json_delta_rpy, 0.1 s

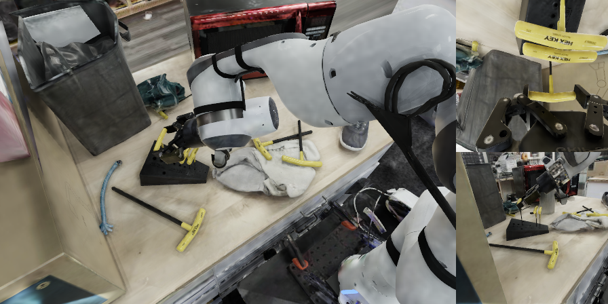R 581 282 142, 61 57 -55, -68 73 -1, 79. Camera 110 383 760, 46 -31 -83, -57 -82 0

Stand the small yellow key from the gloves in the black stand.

{"arm": {"position": {"x": -0.1, "y": -0.2, "z": -1.1}, "grip": 0.43}}
